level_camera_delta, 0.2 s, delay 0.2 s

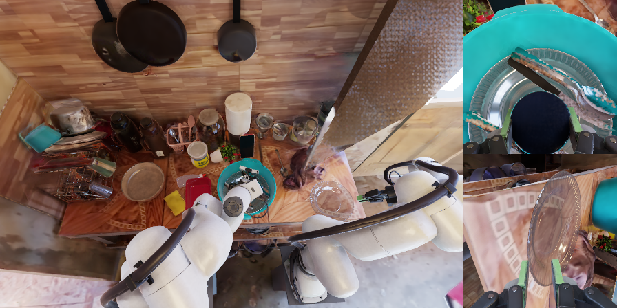R 607 1148 388, -82 57 1, -57 -82 1, 30. L 46 1063 423, 17 83 54, 96 0 -29, 62. Camera 1210, -2 87 49, 100 2 0

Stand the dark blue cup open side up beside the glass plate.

R498486500500500500501 L497442502497496496460
